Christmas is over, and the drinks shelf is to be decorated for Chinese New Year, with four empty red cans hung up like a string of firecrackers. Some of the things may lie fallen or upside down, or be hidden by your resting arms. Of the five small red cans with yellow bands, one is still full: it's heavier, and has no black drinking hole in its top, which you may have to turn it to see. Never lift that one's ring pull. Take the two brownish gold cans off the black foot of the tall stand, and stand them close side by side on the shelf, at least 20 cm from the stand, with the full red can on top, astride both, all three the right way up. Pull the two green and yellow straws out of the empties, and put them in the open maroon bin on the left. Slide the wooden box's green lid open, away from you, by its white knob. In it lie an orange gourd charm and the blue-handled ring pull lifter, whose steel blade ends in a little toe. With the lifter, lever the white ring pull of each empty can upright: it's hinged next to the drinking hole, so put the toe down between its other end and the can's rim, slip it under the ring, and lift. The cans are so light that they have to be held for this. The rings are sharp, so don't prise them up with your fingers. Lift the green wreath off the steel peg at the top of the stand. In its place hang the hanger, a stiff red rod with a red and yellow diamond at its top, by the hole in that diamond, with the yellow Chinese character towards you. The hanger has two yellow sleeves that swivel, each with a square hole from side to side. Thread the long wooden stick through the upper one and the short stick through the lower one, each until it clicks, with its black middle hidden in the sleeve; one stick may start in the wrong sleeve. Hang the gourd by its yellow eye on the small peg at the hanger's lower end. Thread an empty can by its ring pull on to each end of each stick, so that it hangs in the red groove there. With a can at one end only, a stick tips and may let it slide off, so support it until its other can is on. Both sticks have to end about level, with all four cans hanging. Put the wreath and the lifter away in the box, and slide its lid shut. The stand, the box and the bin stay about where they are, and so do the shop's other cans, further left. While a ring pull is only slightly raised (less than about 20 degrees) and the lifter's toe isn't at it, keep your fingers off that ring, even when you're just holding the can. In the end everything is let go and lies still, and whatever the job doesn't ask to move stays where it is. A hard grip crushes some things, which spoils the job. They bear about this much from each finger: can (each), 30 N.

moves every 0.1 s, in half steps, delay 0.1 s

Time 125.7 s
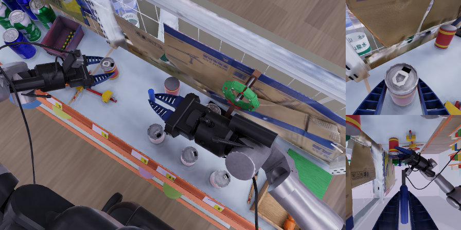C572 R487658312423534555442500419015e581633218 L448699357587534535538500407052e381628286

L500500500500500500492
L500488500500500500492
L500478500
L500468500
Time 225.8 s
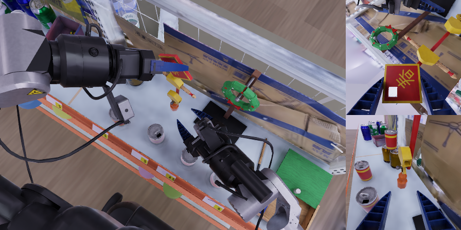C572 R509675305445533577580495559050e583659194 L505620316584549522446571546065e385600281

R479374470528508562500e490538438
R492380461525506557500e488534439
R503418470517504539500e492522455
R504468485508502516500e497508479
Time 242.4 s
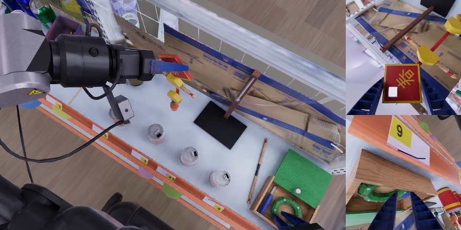C572 R581703235476585546403479487025e581605148 L505620316584549522446571546065e385600281

R505468497
R502466499
R500476500
R503476501e490486494
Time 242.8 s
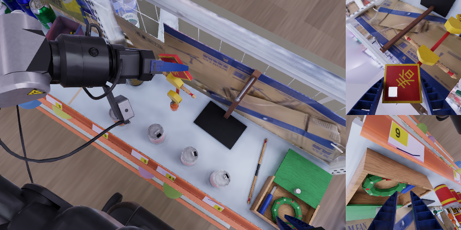C572 R582698234476585546403479488025e579603145 L505620316584549522446571546065e385600281

R502470499e489484492
R505470493
R505470493
R503478496
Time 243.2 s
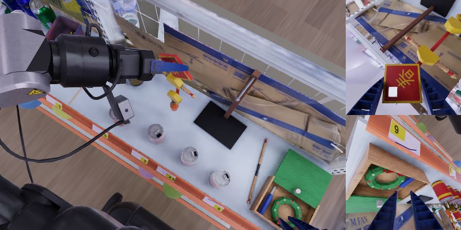C572 R582693232475585546403479487025e577602144 L505620316584549522446571546065e385600281

R504488503
R502494504
R500496504
R500496504
R500496504
R499496503
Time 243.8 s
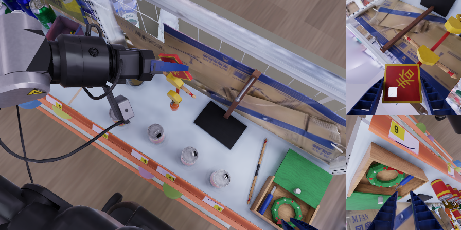C572 R583691233476585546403479488025e577601143 L505620316584549522446571546065e385600281

hold
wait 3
R496504502498494496500e505504506
R488512508492474493500e522512527
R478524515484448486500e544522559
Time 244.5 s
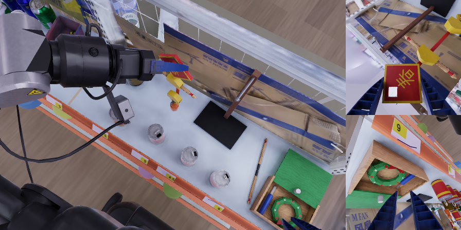C572 R582692233475587542404482480025e579602147 L505620316584549522446571546065e385600281

R490526525479430475500e554524589
R508518534474420464500e552520612
R530504543472420456500e541512627
R548484552472428451500e525500630
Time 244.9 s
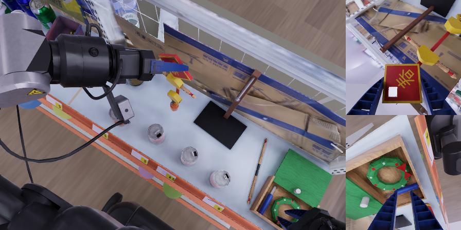C572 R584697237483598512425495435025e587606165 L505620316584549522446571546065e385600281

R555468558475440452500e509492620
R546462553480456459500e498490597
R529470537489474472500e494490561
R509486518497490488500e496496524
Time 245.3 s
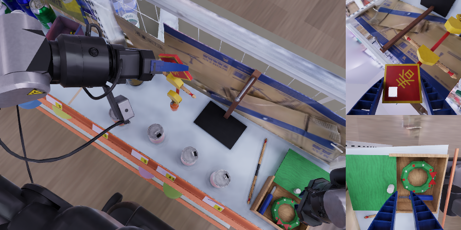C572 R593690247511599496449502414025e589605183 L505620316584549522446571546065e385600281

R504498503
hold
hold
hold
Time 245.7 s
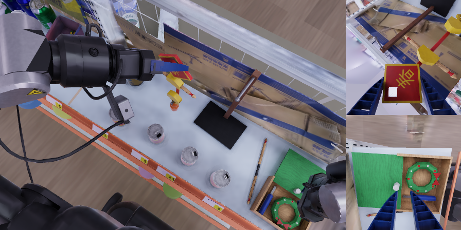C572 R593690247512599496450503413025e588604188 L505620316584549522446571546065e385600281

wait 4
R505502506491492491500e497500526
R517502521479478470500e489502574
R517498530478474464500e484502586
R503498521489486481500e488500548
R501498506497498495500
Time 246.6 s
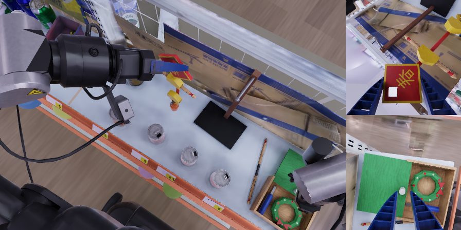C572 R596690251531594487462500407025e587605197 L505620316584549522446571546065e385600281

hold
hold
hold
hold
R500506500500500500511
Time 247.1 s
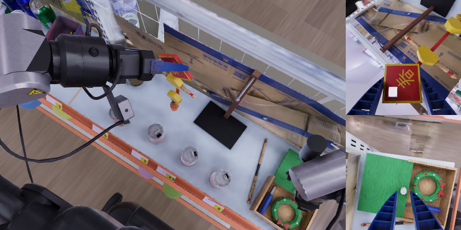C572 R596690251531594487461500408025e587605198 L505620316584549522446571546065e385600281

R500514500500500500511
R497518499500500500507
R496518497
R497516499
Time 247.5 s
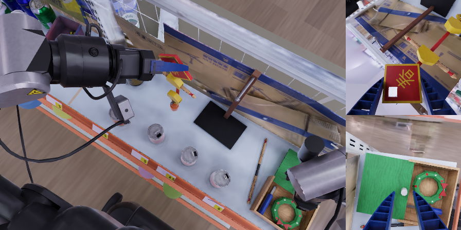C572 R596692251532594487461501408035e587606199 L505620316584549522446571546065e385600281

R499514498
R499514498
R497512499
R497512499
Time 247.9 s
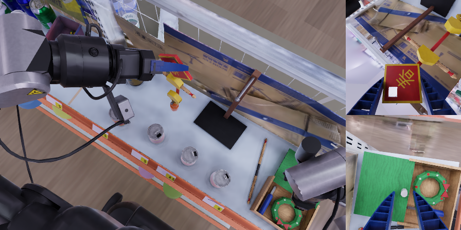C572 R596694251532594487461500408035e587606199 L505620316584549522446571546065e385600281

R499510498
R498510496
R497510499
R497512499
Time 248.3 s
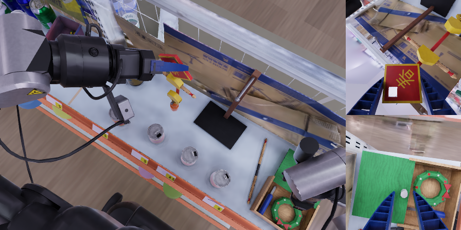C572 R596696251532594487461500408035e587607199 L505620316584549522446571546065e385600281

R497512499
R499510498
R499510498
R499510498
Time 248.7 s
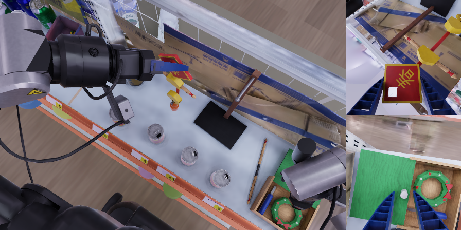C572 R596697252532594487461500408035e587608200 L505620316584549522446571546065e385600281

R499510498
R497508499
R497506499498500501495
R499504498498500501495
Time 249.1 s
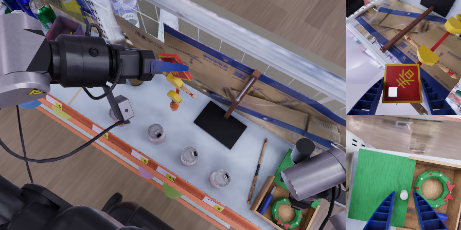C572 R596698252532594487462500408034e587608200 L505620316584549522446571546065e385600281

R501504497500500500490
R500504496500500500490
R498502496501500502490
R499502498501500502490
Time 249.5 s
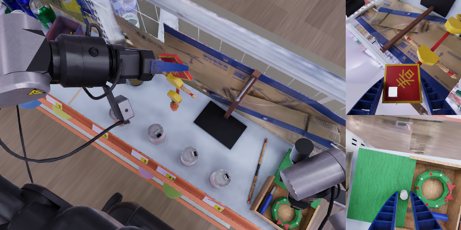C572 R596699251532594487462500408021e587608200 L505620316584549522446571546065e385600281

R500500500500500500490
R498500501500500500492
R498500501500500500493
R500500500500500500495
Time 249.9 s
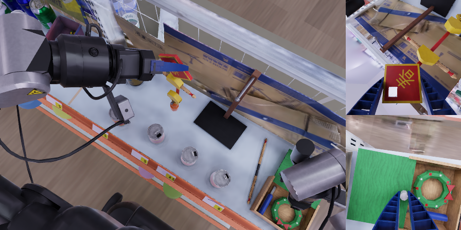C572 R596699251532594487461500408015e587608200 L505620316584549522446571546065e385600281

R500500500500500500495
R500500500500500500505
hold
hold
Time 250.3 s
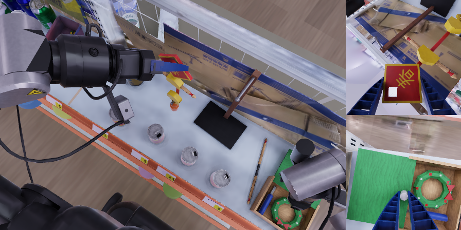C572 R596699251532594487461500408015e587608200 L505620316584549522446571546065e385600281

hold
R493500490
R486500480
R481500476
R481500476
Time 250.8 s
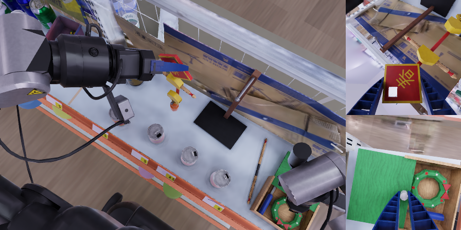C572 R594699248532594487461500408015e587608198 L505620316584549522446571546065e385600281

R482500477
R484500481
R483500479
R482500477
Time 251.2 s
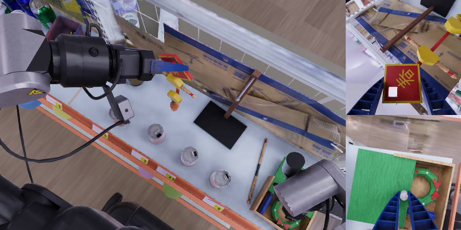C572 R591699244532594487461500408015e588607195 L505620316584549522446571546065e385600281

R481500476
R481500476
R481500476
R484500481
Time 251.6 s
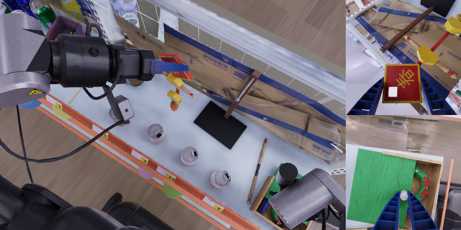C572 R587699239532594487461500408015e588606192 L505620316584549522446571546065e385600281

R484500481
R483500479
R482500477
R483500479
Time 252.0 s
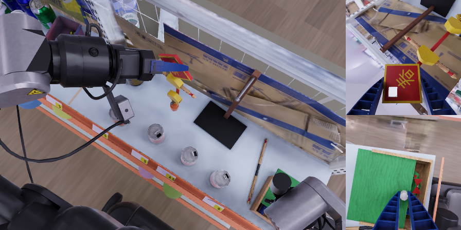C572 R584699234532594487461500408015e589606189 L505620316584549522446571546065e385600281

R487500482
R489500486
R489500486
R490500489
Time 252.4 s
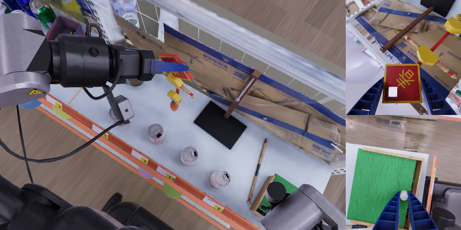C572 R582699231532594487461500408015e589605187 L505620316584549522446571546065e385600281

R493500495
R496500495
R495500494
R495500494
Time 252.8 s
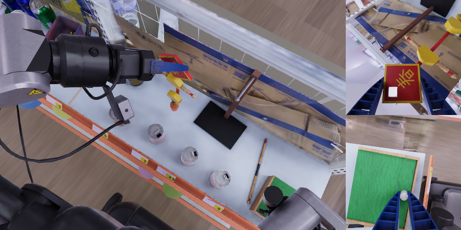C572 R581699230532594487461500408015e589605186 L505620316584549522446571546065e385600281

R496500497
hold
R499500498500500500526
R499500498500500500526
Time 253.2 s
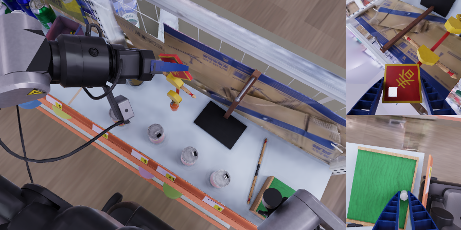C572 R581699229532594487462500408023e589605186 L505620316584549522446571546065e385600281

R499500498500500500517
hold
hold
hold
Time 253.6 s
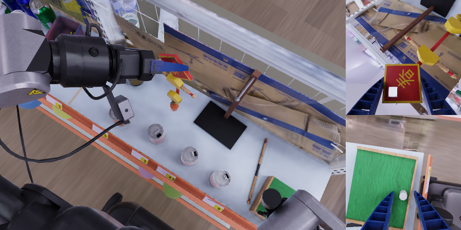C572 R580699229532594487462500408040e589605186 L505620316584549522446571546065e385600281

hold
R500488500
R501476502
R502468504
R503472505
R503484505
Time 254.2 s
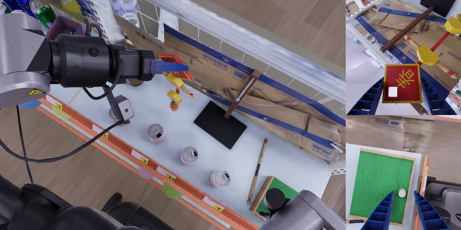C572 R580694229531594486462500408040e589603185 L505620316584549522446571546065e385600281

R502494504
hold
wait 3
L502502499e503498501
L510506497502498504490e511490504
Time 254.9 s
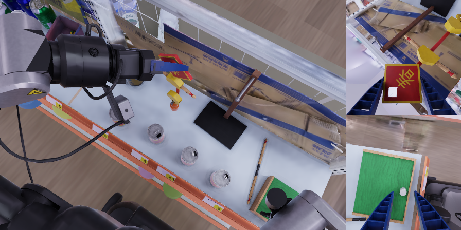C572 R580693229532594487462500408040e588603184 L505621316584549522446571545065e386599281

L523512493504496509490e524480508
L537518484507496510490e536474514
L546524475507498510490e543474519
L557526466506500508490e551476522
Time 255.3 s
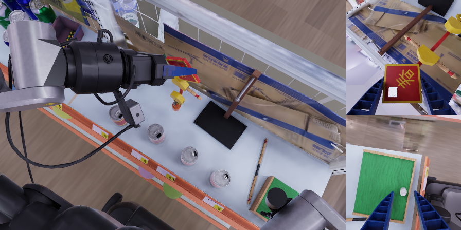C572 R580693229532594487462500408040e588603184 L512623314580553527441566546065e391596283

L564524458504502505490e555480527
L565522451503506501490e555486527
L562518445501508497490e552492526
L556514446498508496490e547496524
